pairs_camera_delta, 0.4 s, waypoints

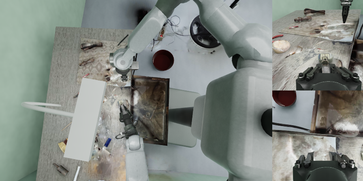R -76 -92 958, -5 16 99, 5 99 -16, 43. L -97 106 986, -34 -69 64, 93 -33 13, 19. Camera 1105, 0 -15 -99

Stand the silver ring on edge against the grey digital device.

R: position x=+0 y=+0 z=+0 grip=+1 | L: position x=+1 y=-1 z=+4 rotation rx=+0.1 ry=+0.1 rz=+0.0 grip=-7
